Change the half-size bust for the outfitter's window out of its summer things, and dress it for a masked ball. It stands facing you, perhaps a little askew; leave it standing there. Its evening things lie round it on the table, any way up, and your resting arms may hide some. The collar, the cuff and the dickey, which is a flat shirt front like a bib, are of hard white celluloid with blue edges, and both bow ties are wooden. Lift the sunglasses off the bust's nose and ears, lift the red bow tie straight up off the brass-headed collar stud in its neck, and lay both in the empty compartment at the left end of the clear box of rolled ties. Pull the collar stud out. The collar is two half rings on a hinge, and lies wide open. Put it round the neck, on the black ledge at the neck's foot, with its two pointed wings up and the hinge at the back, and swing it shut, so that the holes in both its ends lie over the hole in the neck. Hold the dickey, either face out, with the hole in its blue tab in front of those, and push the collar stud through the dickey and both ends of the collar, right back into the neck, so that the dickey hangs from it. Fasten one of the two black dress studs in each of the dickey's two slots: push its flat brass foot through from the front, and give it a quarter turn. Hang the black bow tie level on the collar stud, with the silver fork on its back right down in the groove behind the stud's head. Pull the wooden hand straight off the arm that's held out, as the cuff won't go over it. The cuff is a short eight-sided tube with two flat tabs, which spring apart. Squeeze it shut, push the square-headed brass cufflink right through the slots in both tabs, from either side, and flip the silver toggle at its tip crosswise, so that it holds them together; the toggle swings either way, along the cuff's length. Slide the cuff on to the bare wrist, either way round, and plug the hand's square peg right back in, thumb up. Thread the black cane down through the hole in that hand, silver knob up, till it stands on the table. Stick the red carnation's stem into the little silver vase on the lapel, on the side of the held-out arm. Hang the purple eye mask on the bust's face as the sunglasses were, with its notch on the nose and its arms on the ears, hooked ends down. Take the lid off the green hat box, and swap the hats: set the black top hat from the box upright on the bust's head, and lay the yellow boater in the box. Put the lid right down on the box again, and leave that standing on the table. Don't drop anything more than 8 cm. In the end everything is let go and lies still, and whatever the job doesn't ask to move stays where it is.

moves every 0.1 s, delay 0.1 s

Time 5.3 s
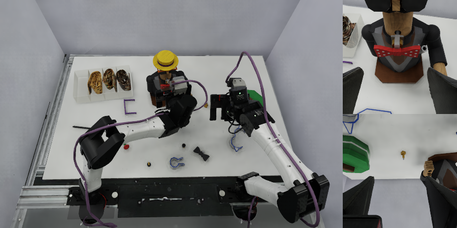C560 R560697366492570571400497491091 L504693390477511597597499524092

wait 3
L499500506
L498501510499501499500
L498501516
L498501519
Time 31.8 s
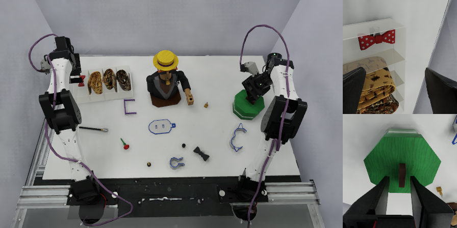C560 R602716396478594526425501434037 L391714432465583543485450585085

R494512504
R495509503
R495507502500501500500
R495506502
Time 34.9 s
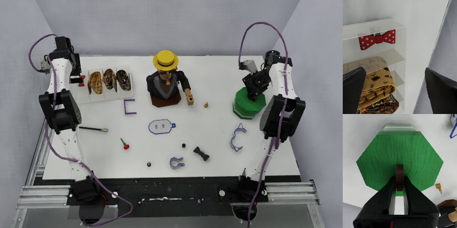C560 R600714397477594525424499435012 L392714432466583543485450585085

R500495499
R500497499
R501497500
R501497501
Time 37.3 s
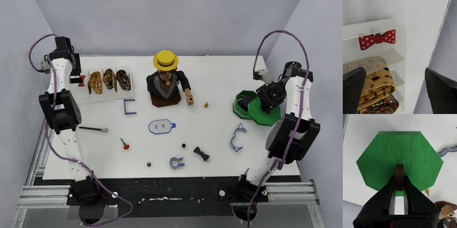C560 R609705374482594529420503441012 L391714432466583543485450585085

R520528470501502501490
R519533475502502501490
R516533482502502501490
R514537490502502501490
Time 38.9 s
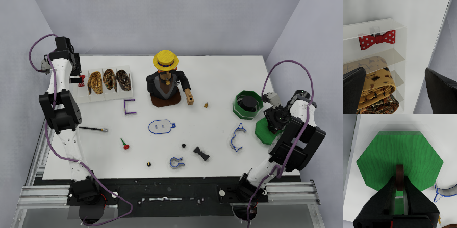C560 R622727362487594532415506448012 L391714432466583543485450585085

R494524494497500505490
R495521494497500505490
R495517495497500505490
R495516495497500505490
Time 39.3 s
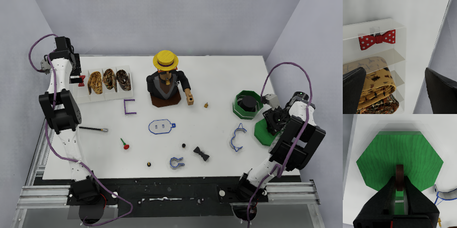C560 R622729361486594532415505448012 L391714432466583543485450585085

R495516495497500505490
R495516495497500505490
R495514495498500504490
R496509496
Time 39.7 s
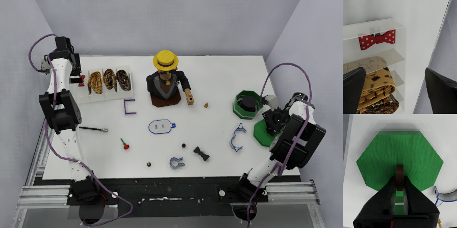C560 R621732361484594530414502448012 L391714432466583543485450585085

R498503498
hold
hold
R499500500500499500525
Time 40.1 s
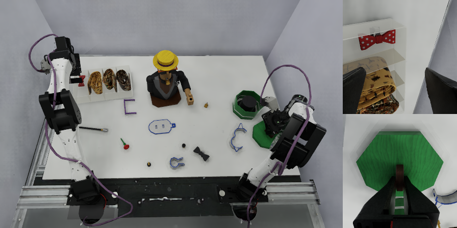C560 R621733360483594530414500449012 L391714432466583543485450585085

R498500499499499500525
R498496498499499500523
R498491497
R499482495
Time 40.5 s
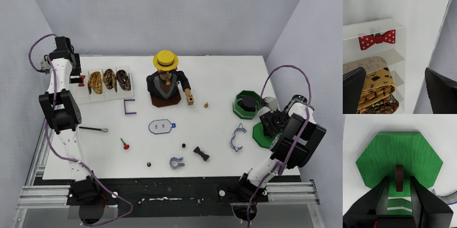C560 R621733360482594530415500448036 L391714432466583543485450585085

R500474495
R503464496
R507456500502500498500
R507464500502501498500
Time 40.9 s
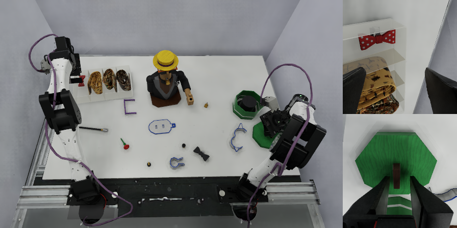C560 R620730359482594528415499447036 L391714432466583543485450585085

R503475498
R500485496
R501488497
R502488499
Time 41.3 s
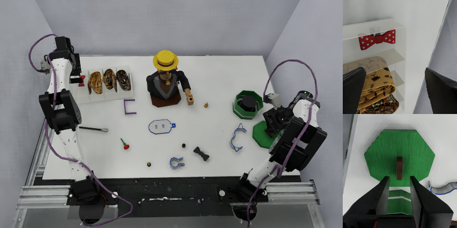C560 R621725359482594529415500447036 L391714432466583543485450585085

R503487500
R503488501
R502490501
R501495501
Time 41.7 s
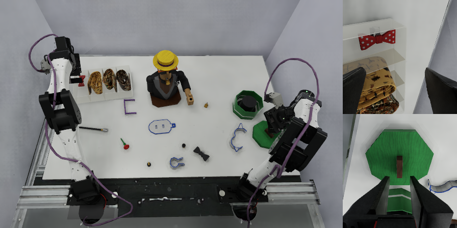C560 R621723359483594529415500448036 L391714432466583543485450585085

hold
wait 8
R498501504500500501500
R495501508501499501500
R490499516501498502500
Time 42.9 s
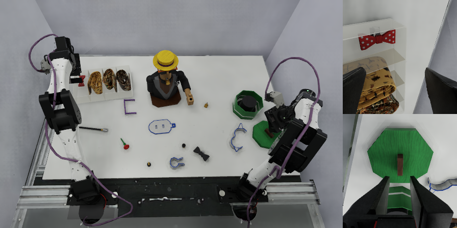C560 R622721359483594530415501448036 L391714432466583543485450585085

R486499522502497503500
R480498533503496504516
R475497538504496506516
R476497537504497506512
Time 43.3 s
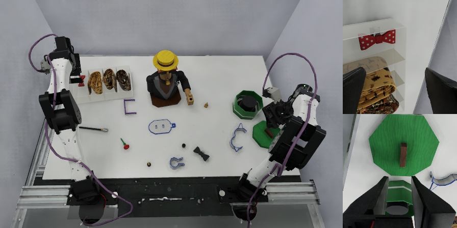C560 R620720364482593531416502445040 L391714432466583543485450585085

R476496539504497506532
R476496540504497506531
R476495542505497506522
R475496540505497506511
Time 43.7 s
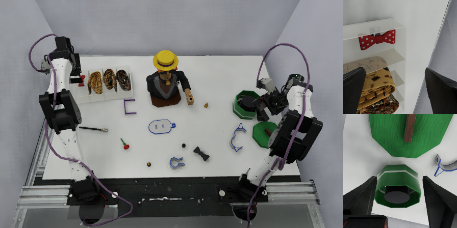C560 R613718377477591534420502440082 L391714432465583543485450585085

R477497534504497506510
R481497530504498505507
R484498526503498505500
R486499521502499504500
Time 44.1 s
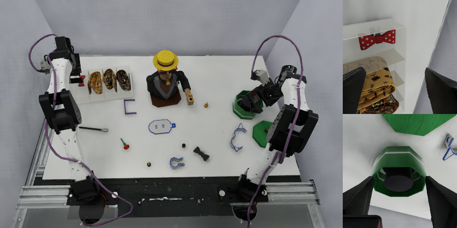C560 R608716387473589536422502437092 L391714432465583543485450585085

R487500518502499504500
R487501514501499504500
R488501512501499504500
R489501512501499504500
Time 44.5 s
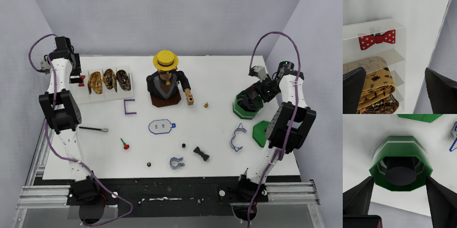C560 R606715392471588538423502436092 L391714432465583543485450585085

R489501511501499503500
R488502511501499503500
R489502508500499503500
R491503506500499503500
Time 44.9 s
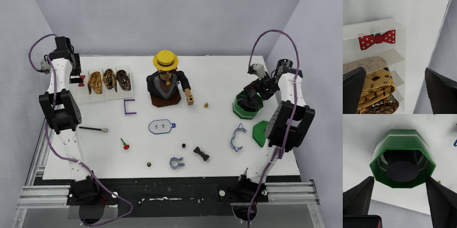C560 R605715394470587539424503435092 L391714432465583543485450585085

R493503505500500503500
R493503503
R493503503
R493503503
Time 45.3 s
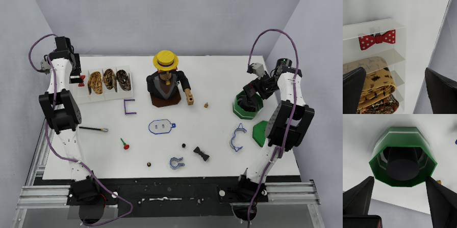C560 R604715395469587539424502435092 L391714432465583543485450585085

R494503502
R496502502
R498500502
hold
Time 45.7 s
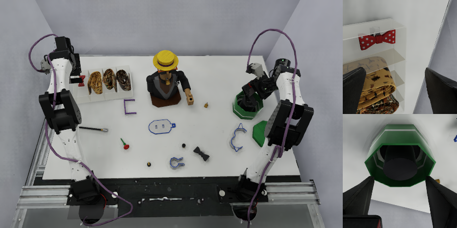C560 R602715395468587538424500435092 L391714432465583543485450585085

hold
hold
R501504503
R500508504501500499500
R499514505
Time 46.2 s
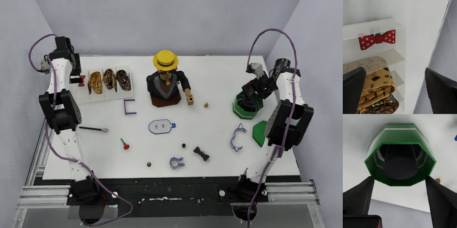C560 R602715396467586539424500435092 L391714432465583543485450585085

R498519505
R497523502
R498525499
R498522497
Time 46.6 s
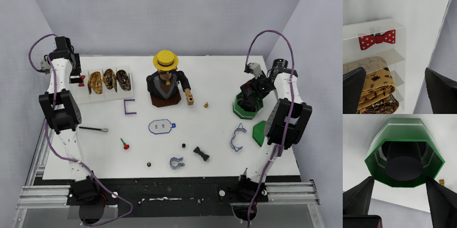C560 R602718398468585541424502435092 L391714432465583543485450585085

R499518497
R499517497
R499517496
R499518495
